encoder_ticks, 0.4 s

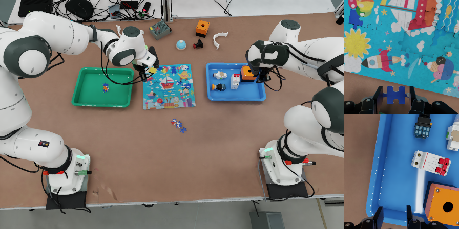R joints -36 -24 52 -157 30 137 -107, 370 -449 152, 0 0 -100, 99 14 0, 36. L joints -13 26 -27 -120 22 144 20, 457 159 79, 3 0 -100, -97 -25 -3, 41. Camera -233 9 1076, 41 0 -91, -4 -100 -1
1633,1774,2640,261,2386,3611,829,36,1899,2348,1742,679,2302,3683,2279,41

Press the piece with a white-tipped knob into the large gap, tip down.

1633,1774,2640,261,2386,3611,829,36,1840,2487,1738,817,2357,3647,2345,30
